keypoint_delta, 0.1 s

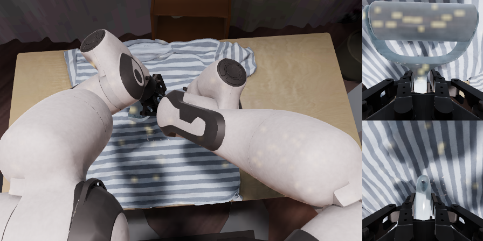R -1 871 330, -32 94 8, -25 0 -97, 25. L -54 862 348, 42 90 -11, 26 -1 97, 28. Camera 1004, 0 94 33, 100 0 0

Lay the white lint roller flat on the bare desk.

R499500501494499476507499524 L501501500493500471508500526
